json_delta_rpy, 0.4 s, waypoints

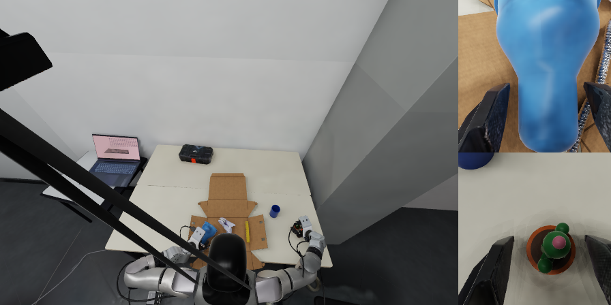R 321 -384 22, 65 26 -71, 36 -93 -1, 60. L 219 140 48, 61 -34 -72, -49 -87 -1, 61. Camera -79 -15 1034, 69 4 -72, 5 -100 0

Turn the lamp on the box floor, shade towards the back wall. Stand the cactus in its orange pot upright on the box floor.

{"right": {"position": {"x": -0.4, "y": -0.9, "z": -0.3}, "grip": 0.51}, "left": {"position": {"x": -0.2, "y": -0.2, "z": 0.0}, "grip": 0.54}}
